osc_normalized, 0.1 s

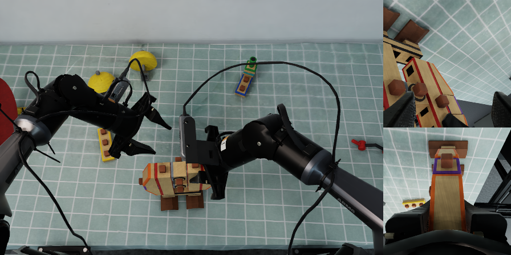R 190 -8 171, -3 50 -87, -100 -7 0, 31. L 262 75 185, -4 -64 -77, 73 -54 42, 56. Camera -7 -3 852, 40 0 -92, 1 -100 0

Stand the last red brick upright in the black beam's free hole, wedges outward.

[-0.005, 0.004, -0.002, 0.000, 0.000, 0.000, 1.00, 0.000, 0.000, 0.000, 0.000, 0.000, 0.000, -0.14]
